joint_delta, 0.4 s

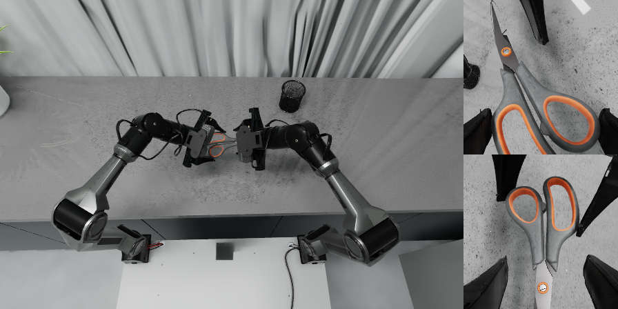R joints 26 72 -72 29 57 -89, 248 -49 205, 32 65 -68, 85 12 52, 60. L joints -29 81 -75 -40 62 106, 251 20 178, 11 -74 -66, -77 36 -53, 85. Camera -153 -30 887, 46 0 -89, 0 -100 0

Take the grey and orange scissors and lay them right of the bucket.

R515522514485465513499 L500500500500500500460
